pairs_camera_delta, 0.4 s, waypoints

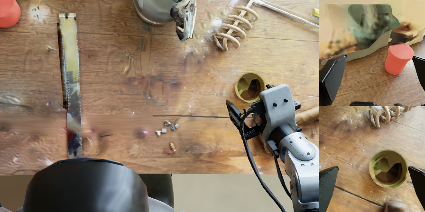R 175 -17 816, -35 -63 69, 93 -33 17, 82. L -380 -116 645, 31 -87 38, 93 35 6, 82. Camera 853, 15 -5 -99

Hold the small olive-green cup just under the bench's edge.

R: position x=+19 y=+6 z=+17 rotation rx=-1.9 ry=+1.1 rz=+7.1
